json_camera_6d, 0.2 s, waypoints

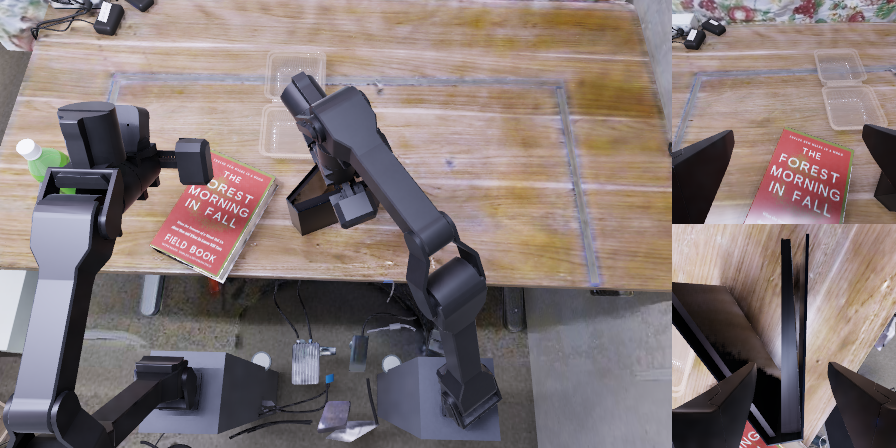R 5 -68 797, 3 26 97, 37 89 -25, 49. L -264 -121 690, 4 -49 87, 100 2 -3, 86. Camera 882, 0 -35 -94
{"right": {"position": [0.005, -0.068, 0.797], "rotation": [0.927, -0.368, 0.071, 0.374, 0.893, -0.248], "gripper": 0.049}, "left": {"position": [-0.264, -0.121, 0.690], "rotation": [0.006, -0.870, -0.494, 0.999, 0.025, -0.032], "gripper": 0.086}}

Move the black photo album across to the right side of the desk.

{"right": {"position": [0.004, -0.059, 0.821], "rotation": [0.925, -0.375, 0.069, 0.377, 0.872, -0.311], "gripper": 0.050}, "left": {"position": [-0.264, -0.121, 0.690], "rotation": [0.006, -0.870, -0.494, 0.999, 0.025, -0.032], "gripper": 0.086}}
